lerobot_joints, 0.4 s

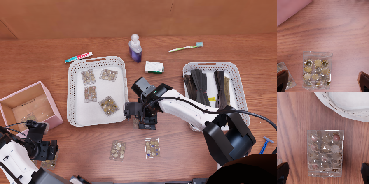R joints 41 112 78 -46 -11 -49, 277 31 61, -1 25 -97, 100 0 -1, 83. L joints 55 76 45 -54 13 60, 158 408 88, 24 -6 -97, -10 -99 4, 82. Camera 6 58 896, 42 -1 -91, -3 -100 0
{"right_j1.pos": 41.1, "right_j2.pos": 112.0, "right_j3.pos": 77.5, "right_j4.pos": -46.3, "right_j5.pos": -11.2, "right_j6.pos": -48.6, "right_grip.pos": 92, "left_j1.pos": 54.8, "left_j2.pos": 76.3, "left_j3.pos": 45.5, "left_j4.pos": -54.1, "left_j5.pos": 13.0, "left_j6.pos": 59.8, "left_grip.pos": 90}

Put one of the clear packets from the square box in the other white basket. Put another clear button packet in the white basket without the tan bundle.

{"right_j1.pos": 41.1, "right_j2.pos": 112.0, "right_j3.pos": 77.5, "right_j4.pos": -46.3, "right_j5.pos": -11.2, "right_j6.pos": -48.6, "right_grip.pos": 93, "left_j1.pos": 57.8, "left_j2.pos": 78.8, "left_j3.pos": 41.9, "left_j4.pos": -49.6, "left_j5.pos": 13.5, "left_j6.pos": 64.9, "left_grip.pos": 90}
